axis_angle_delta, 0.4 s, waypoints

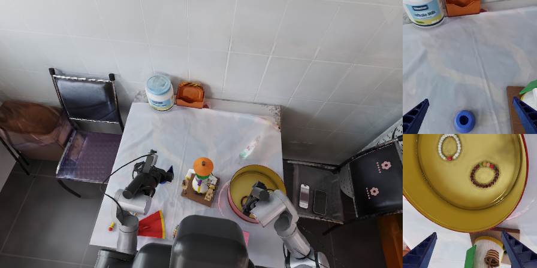R 355 -201 180, 37 1 -93, -87 37 -34, 81. L 442 205 222, 81 -15 -57, -18 -98 0, 103. Camera 28 0 1264, 49 3 -87, 11 -99 2

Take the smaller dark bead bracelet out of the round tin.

right position: 0.5 -0.4 -2.8; rotation: 0.18 0.30 -0.94 25.7; gripper: 7.4
